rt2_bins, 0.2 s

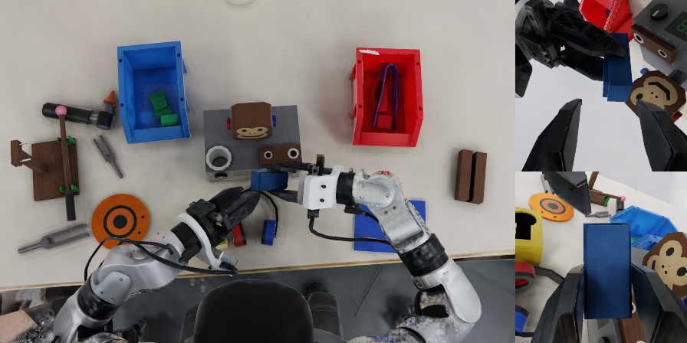R 283 -31 144, 22 93 -31, 92 -8 39, 30. L 252 14 174, 62 -73 -29, 38 60 -70, 41. Camera 89 -1 922, 26 0 -97, -2 -100 0

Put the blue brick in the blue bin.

0 128 128 128 128 128 128 206 132 123 125 128 130 129 126
